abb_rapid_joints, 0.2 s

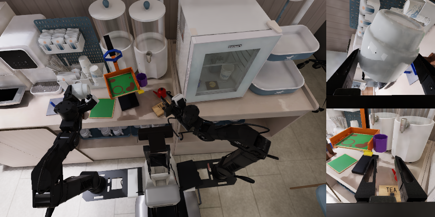R joints 52 88 -39 -49 -22 -1, 292 -60 265, 86 50 0, 50 -86 0, 28. L joints -3 72 -42 -24 11 73, 344 342 282, 98 15 -13, -9 -26 -96, 81. Camera -162 -17 917, 51 -4 -86, -10 -100 -2
T_ROB_R: MoveAbsJ [52.3,88.0,-38.6,-49.4,-22.2,-0.7], vmax, fine, tool0;
T_ROB_R: g_MoveTo 28.1;
T_ROB_L: MoveAbsJ [-2.7,72.1,-41.5,-24.0,11.4,73.1], vmax, fine, tool0;
T_ROB_L: g_MoveTo 81.4;

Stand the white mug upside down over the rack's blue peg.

T_ROB_R: g_MoveTo 26.3;
T_ROB_L: MoveAbsJ [4.4,76.7,-40.1,-30.1,3.6,64.4], vmax, fine, tool0;
T_ROB_L: g_MoveTo 40.7;
